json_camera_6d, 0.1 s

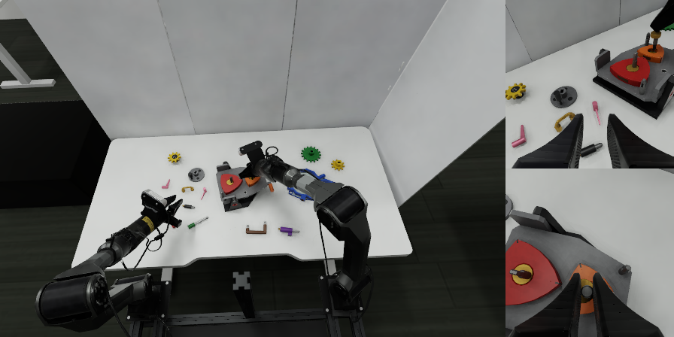R -5 -4 1012, -30 -2 95, 88 -40 27, 9. L -256 107 914, 43 -42 80, 85 48 -21, 20. Camera 970, -2 -56 -83
{"right": {"position": [-0.005, -0.004, 1.012], "rotation": [-0.378, -0.916, -0.134, 0.876, -0.401, 0.268], "gripper": 0.009}, "left": {"position": [-0.256, 0.107, 0.914], "rotation": [0.296, -0.767, -0.569, 0.852, 0.482, -0.206], "gripper": 0.020}}

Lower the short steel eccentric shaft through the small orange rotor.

{"right": {"position": [-0.004, 0.000, 1.017], "rotation": [-0.371, -0.917, -0.148, 0.874, -0.399, 0.277], "gripper": 0.000}, "left": {"position": [-0.256, 0.107, 0.914], "rotation": [0.297, -0.767, -0.569, 0.852, 0.482, -0.205], "gripper": 0.020}}
